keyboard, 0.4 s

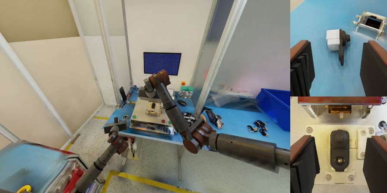R 49 413 555, 14 76 63, 98 0 -22, 31. L -226 611 530, -17 54 82, 98 -1 21, 31. Base. Head 0 34. Camera 684, -1 57 82, 100 2 0

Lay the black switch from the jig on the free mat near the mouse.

R> d11 f37 w32 e1 L> a1 f32 w14 i4 e1 j1 x1 B 0 0 0.1
